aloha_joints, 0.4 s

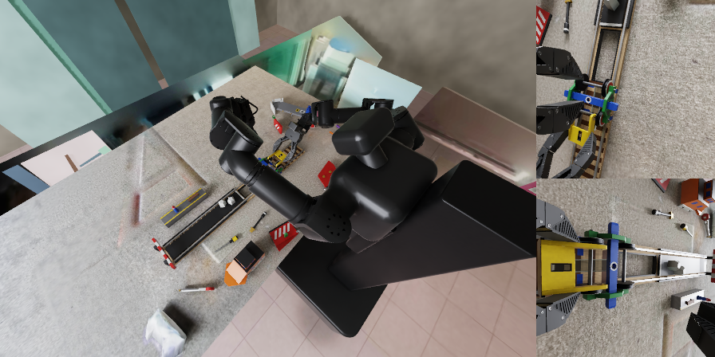R joints -36 -55 52 -110 -25 25 51, 426 -67 67, 5 71 -70, 100 0 8, 71. L joints -119 14 -137 -62 -141 46 74, 487 58 207, -24 -6 -97, 21 -98 1, 32. Camera -38 468 996, 38 -36 -85, -70 -71 -1
[-2.071, 0.240, -2.385, -1.089, -2.458, 0.809, 1.283, 0.29, -0.630, -0.967, 0.901, -1.927, -0.441, 0.442, 0.886, 0.66]

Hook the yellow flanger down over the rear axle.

[-2.071, 0.240, -2.385, -1.089, -2.458, 0.809, 1.283, 0.29, -0.646, -0.935, 0.918, -1.864, -0.450, 0.467, 0.932, 0.28]
